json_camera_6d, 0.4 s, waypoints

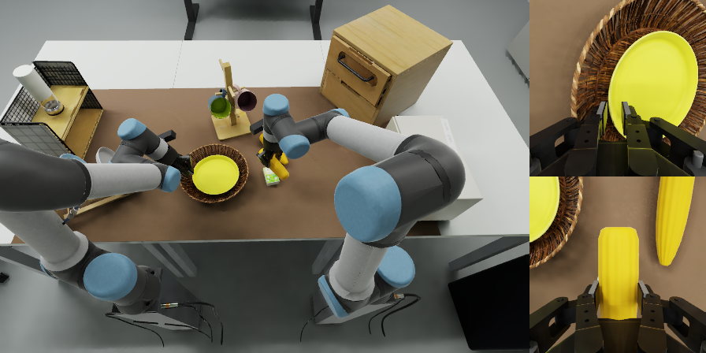R 30 -59 1089, -1 53 85, 80 -50 32, 39. L -300 -19 1123, 41 44 80, 91 -30 -30, 18. Camera 1022, 1 -52 -85
{"right": {"position": [0.030, -0.059, 1.089], "rotation": [-0.599, -0.685, 0.415, 0.801, -0.505, 0.323], "gripper": 0.039}, "left": {"position": [-0.300, -0.019, 1.123], "rotation": [-0.103, -0.845, 0.524, 0.905, -0.298, -0.303], "gripper": 0.018}}

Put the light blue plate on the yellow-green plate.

{"right": {"position": [0.030, -0.059, 1.089], "rotation": [-0.599, -0.685, 0.414, 0.801, -0.505, 0.323], "gripper": 0.000}, "left": {"position": [-0.307, -0.039, 1.091], "rotation": [-0.103, -0.849, 0.518, 0.906, -0.295, -0.304], "gripper": 0.026}}
